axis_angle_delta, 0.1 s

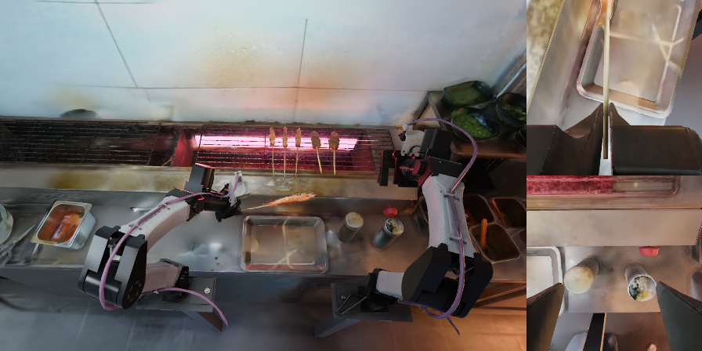R 311 -351 347, 63 1 -78, 1 -100 0, 87. L 236 122 236, 24 -76 -60, -95 -30 0, 5. Camera -176 30 1063, 56 2 -83, 4 -100 0

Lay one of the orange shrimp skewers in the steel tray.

right rotation: 0.41 0.91 0.06 0.1; gripper: 8.7
left position: -0.7 -0.8 -3.0; rotation: -0.61 0.41 -0.68 2.1; gripper: 0.0
